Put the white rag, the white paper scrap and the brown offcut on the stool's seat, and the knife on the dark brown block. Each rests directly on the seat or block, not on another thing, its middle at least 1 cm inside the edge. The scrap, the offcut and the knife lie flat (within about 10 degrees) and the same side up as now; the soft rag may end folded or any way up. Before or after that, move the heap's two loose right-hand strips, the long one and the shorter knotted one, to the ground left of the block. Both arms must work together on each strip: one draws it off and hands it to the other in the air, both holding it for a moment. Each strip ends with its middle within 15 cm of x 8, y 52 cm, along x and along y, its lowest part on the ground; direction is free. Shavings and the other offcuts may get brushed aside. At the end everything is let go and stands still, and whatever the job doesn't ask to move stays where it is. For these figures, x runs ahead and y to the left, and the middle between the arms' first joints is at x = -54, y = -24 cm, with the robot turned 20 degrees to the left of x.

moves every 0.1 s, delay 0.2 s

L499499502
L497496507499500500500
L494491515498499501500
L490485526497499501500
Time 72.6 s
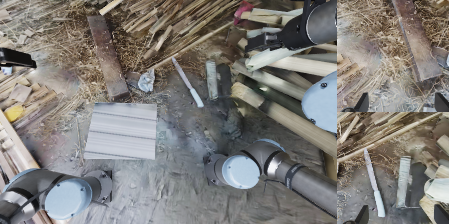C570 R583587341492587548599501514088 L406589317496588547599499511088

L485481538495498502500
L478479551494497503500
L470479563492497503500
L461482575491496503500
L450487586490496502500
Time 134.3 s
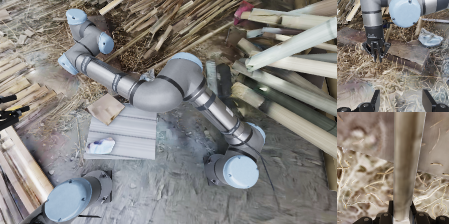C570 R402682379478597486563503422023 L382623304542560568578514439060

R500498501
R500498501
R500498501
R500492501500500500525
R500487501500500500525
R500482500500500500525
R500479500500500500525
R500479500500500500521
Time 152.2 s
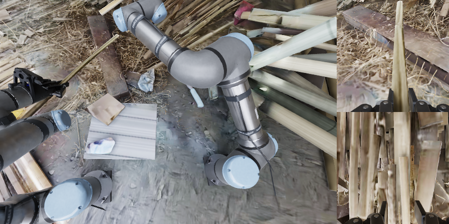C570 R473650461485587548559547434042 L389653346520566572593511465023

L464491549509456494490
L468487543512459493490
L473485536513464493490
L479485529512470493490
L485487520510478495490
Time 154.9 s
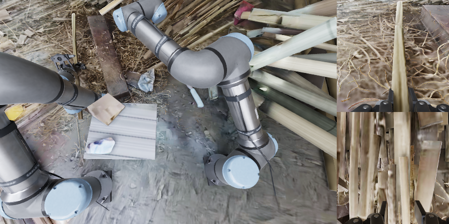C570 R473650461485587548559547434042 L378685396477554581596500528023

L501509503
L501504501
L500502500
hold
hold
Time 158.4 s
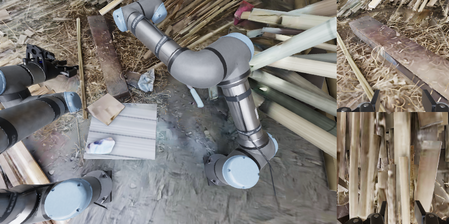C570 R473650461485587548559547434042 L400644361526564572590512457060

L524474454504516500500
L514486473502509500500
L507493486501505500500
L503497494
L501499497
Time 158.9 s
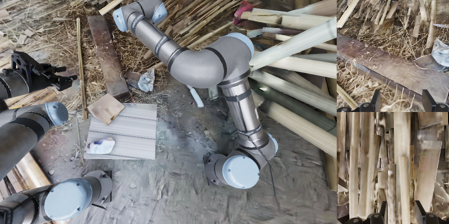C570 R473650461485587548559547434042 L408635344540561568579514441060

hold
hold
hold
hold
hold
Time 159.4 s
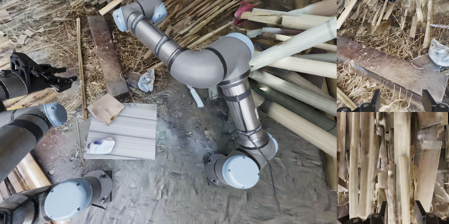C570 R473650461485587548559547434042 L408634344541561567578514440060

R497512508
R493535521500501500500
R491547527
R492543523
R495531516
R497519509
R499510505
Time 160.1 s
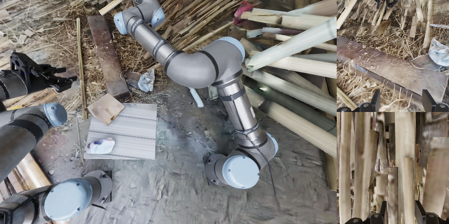C570 R471659467485586548558547434042 L408635344541561567579514440060

R499505503
R500503501
R500502501
hold
hold
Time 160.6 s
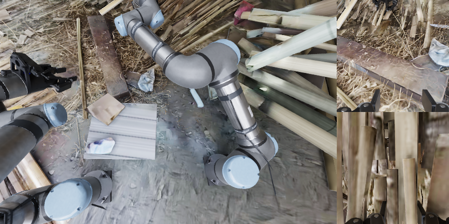C570 R471662468485586548558547433042 L408635344541561567579514440060

hold
R500499499500500500460
R500498499500501500460
R500498499500501500460
hold
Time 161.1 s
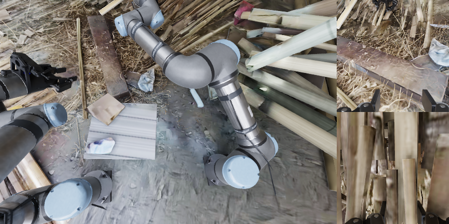C570 R471662468485586548558547433035 L408635344541561567579514440060

R500498499500500500471
R500498499500500500472
R499498500500500500472
R499499500500500500472
hold
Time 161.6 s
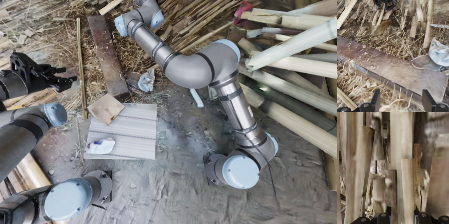C570 R471662468486587548558546433028 L408635344541561567579514440060

hold
hold
hold
hold
hold
R500502500
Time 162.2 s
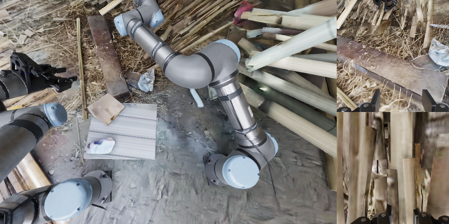C570 R470661468486586548558547433028 L408635344541561567579514440060

R501502500
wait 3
R501491491498498502490
R504474472495495505490
R506464462494493507490
R505465466495494507490
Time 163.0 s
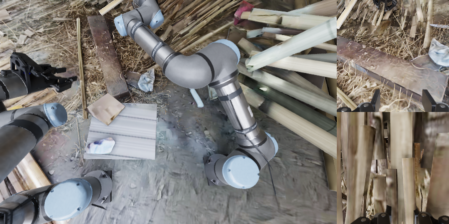C570 R471662467485587547558546433028 L408635344541561567579514440060

R504474475496496505490
R503484485498498503490
R502490493
R501493497
R501494499
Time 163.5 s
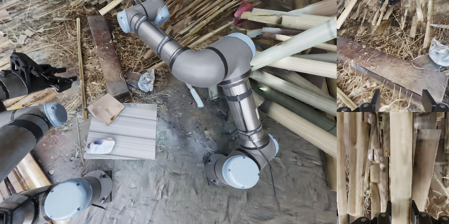C570 R472654458478588542559546434028 L408635344541561567579514440060

R500496500
R500497500
hold
hold
hold
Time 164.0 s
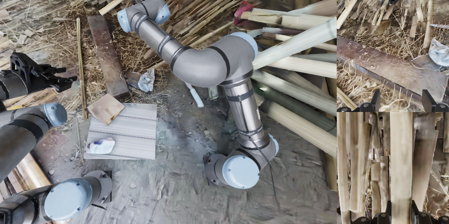C570 R472653458478588542559546434028 L408635344541561567579514440060

R481502484499500500490
R438503442495500501490
R387506383490500502490
R395505390490499502490
R419505411492499501490
R409506382491500500490
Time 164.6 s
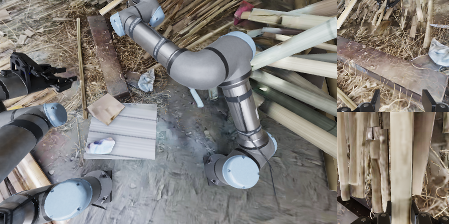C570 R455653443476589538558544432028 L408635344541561567579514440060

R433505408493500500490
R419506377491500499490
R440505404493500499490
R447505409494500499490
R465504436496500499490
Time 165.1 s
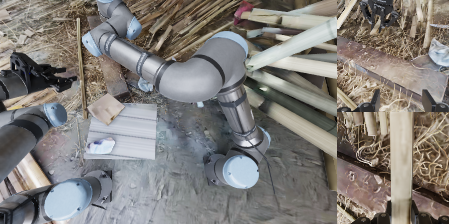C570 R431654412476592530558539428028 L408635344541561567579514440060

R478503459
R488502476
R494502488
R497501494
R499501496
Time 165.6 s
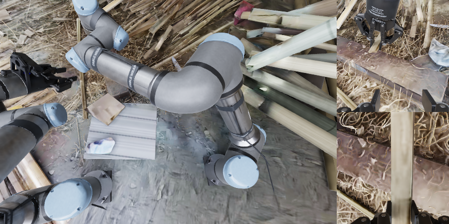C570 R423655397476593527558536427028 L408635344541561567579514440060

R500501498
hold
hold
hold
R500523501502500496490
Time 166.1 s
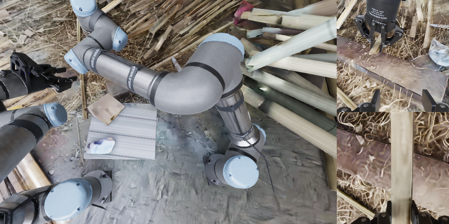C570 R422655396477593527558536427028 L408635344541561567579514440060

R500564502507500489490
R501584502510500485490
R501576501509500487490
R501555500506500490490
R501532500504500494490
R501517500502500497490
R500509500
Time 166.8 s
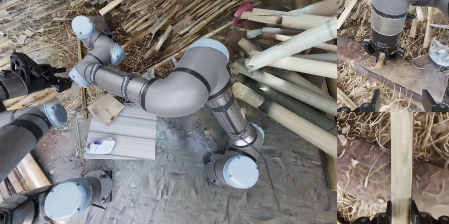C570 R423674396488593534562534429028 L408635344541561567579514440060

R500506501
R500504500
R500502500
hold
hold
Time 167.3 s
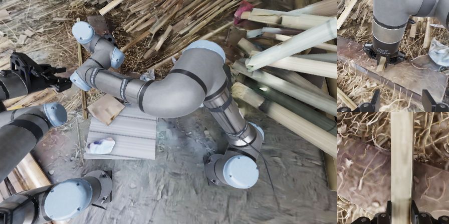C570 R423677396489593535563534430028 L408635344541561567579514440060

R501493498499500500527
R501487496499500500527
R502482494499500500527
R502476493500500501527
R501479494500500501523
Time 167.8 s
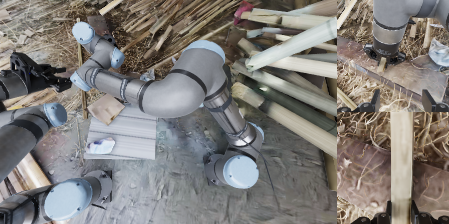C570 R423676396490593535563533429031 L408635344541561567579514440060

R501485495500500500506
R501491497
R501494498
R500495499
R500496500
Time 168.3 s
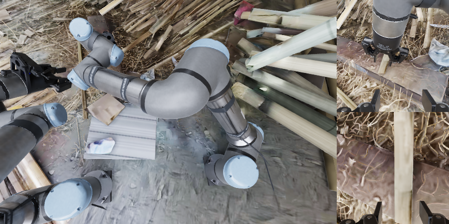C570 R423672394490593534563533429054 L408635344541561567579514440060

R500496500
R500497501
R500497501
hold
hold
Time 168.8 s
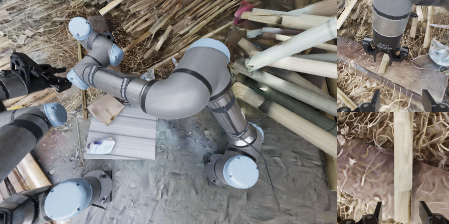C570 R423671394490593535563533429054 L408635344541561567579514440060

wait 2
R512499515500500498500
R545492550500502493500
R591482591499503486500
R585485584499503486500
R620479604497504482500
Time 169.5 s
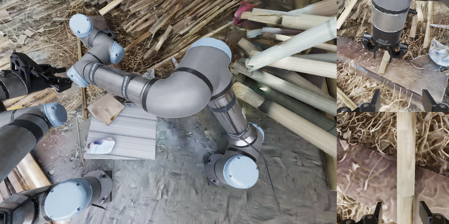C570 R429669401492593535563532429054 L408635344541561567579514440060

R594484577497503486500
R611481581495503485500
R584486558496503489500
R578488549496502490500
R554493533497502493500
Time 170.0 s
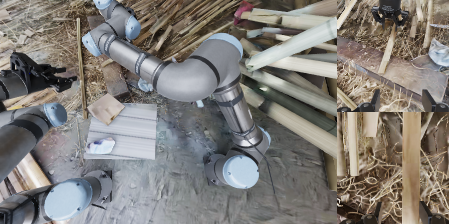C570 R463662429509594532565518426054 L408635344541561567579514440060

R535496520498501495500
R520499511499501497500
R510501505
R505503502
R502503501
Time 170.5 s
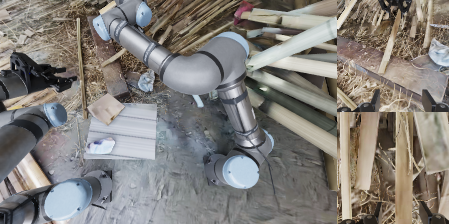C570 R473660435514594530564514425054 L408635344541561567579514440060

R501503500
R500503500
hold
hold
hold
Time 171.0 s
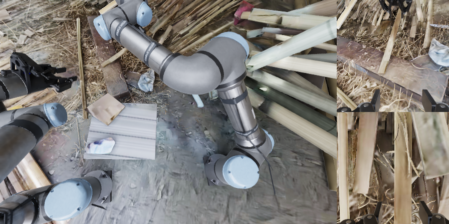C570 R474660435515594530564514425054 L408635344541561567579514440060

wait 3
R500507500
R502522501500498500500
R504530502
R504528501
R504520501
R503512501
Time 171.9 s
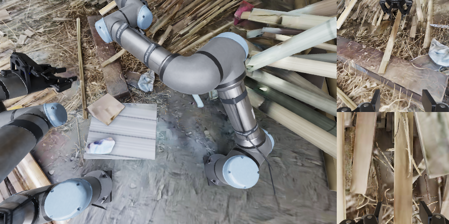C570 R474665436514594530565514425054 L408635344541561567579514440060

R502506500
R501504500
R501502500
hold
hold
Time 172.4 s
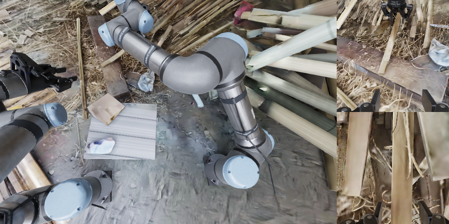C570 R475668436514594530566514426054 L408635344541561567579514440060

R500500500500500500460
R500499500500500500460
R500499500500500500460
hold
R500499500500500500460
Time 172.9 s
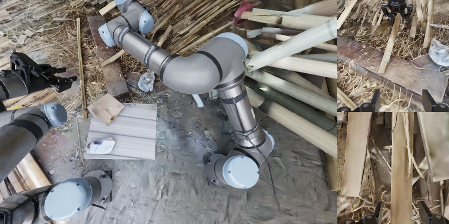C570 R475668436514594530566514426042 L408635344541561567579514440060

R500499500500500500471
R500499500500500500471
R481494483499498502471
R436481438495493506490
R385464375491487511490
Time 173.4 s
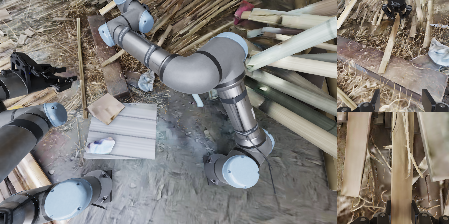C570 R475668436514594530566513426029 L408635344541561567579514440060

R393465383492488510490
R417471405494491508490
R408465373491488509490
R432473401493491507490
R419465367490488508490
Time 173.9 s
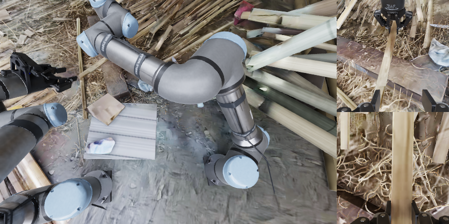C570 R448660408503597524572514432029 L408635344541561567579514440060

R440473396492491506490
R448475401492491505490
R465482431495494504490
R479488455497496502490
R488492474
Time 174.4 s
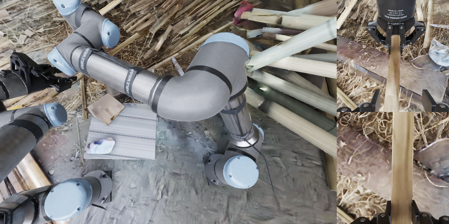C570 R428652375495599515578513438029 L408635344541561567579514440060

R494495487
R497497493
R498498496
R499498498
hold
